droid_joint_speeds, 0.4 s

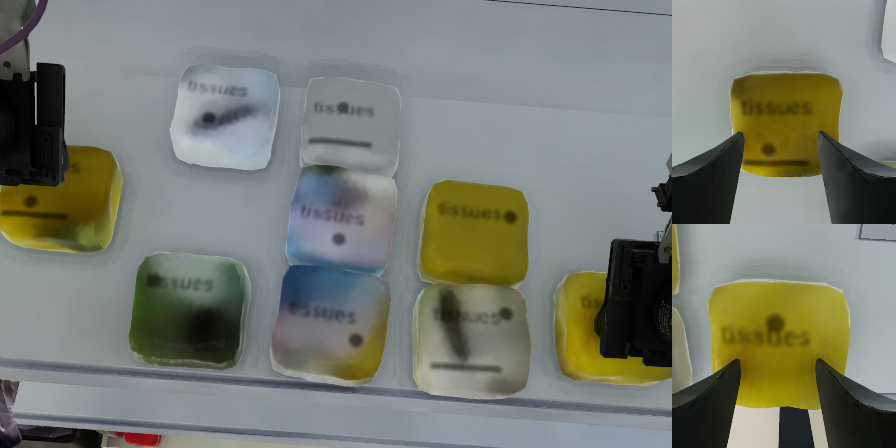R joints 10 51 29 -38 6 9, 197 -289 74, 52 -1 -86, -3 -100 0, 55. L joints -7 81 52 -26 -2 -4, 332 273 109, 58 -3 -81, -5 -100 0, 55. Camera 18 9 705, 39 -3 -92, 2 -100 4

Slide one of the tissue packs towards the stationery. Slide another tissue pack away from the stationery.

[0.05, -0.01, 0.10, 0.03, 0.05, 0.02, 0.36, 0.01, 0.00, 0.01, 0.00, 0.01, 0.01, 0.36]
